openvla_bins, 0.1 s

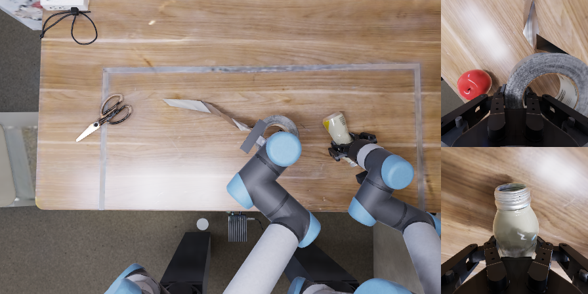R 390 -21 1165, -16 -30 94, -90 43 -2, 51. L 138 15 1082, -1 4 100, 56 -83 4, 28. Camera 1199, 0 -5 -100

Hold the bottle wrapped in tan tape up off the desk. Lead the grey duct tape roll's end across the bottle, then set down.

128 128 128 128 128 128 35 131 128 131 128 128 128 0
